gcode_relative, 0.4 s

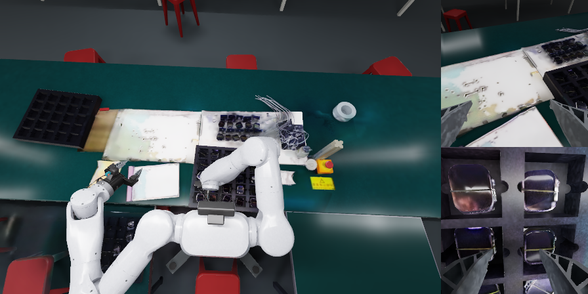R 205 69 69, 0 16 -99, 4 99 16, 49. L 247 403 316, 75 -32 -59, -37 -93 3, 83. Camera 41 -3 1231, 33 0 -94, 4 -100 1

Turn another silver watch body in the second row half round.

T1 G91 G1 X0.3 Y-31.1 Z5.8 A-6.9 B0.2 C0.2 S43.3
